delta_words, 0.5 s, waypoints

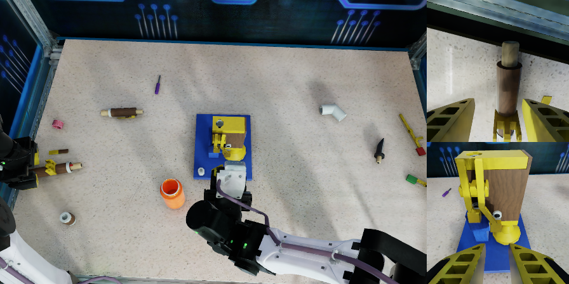R 37 715 264, 4 31 95, 100 1 -4, 22. L -444 783 283, 3 100 -3, -20 4 98, 48. Camera 826, 1 90 43, 100 -1 0

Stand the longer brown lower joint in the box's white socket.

R right 1 tipaway 0 close 1 L left 1 down 2 away 10 tipaway 2 cw 1 tipleft 1 close 1
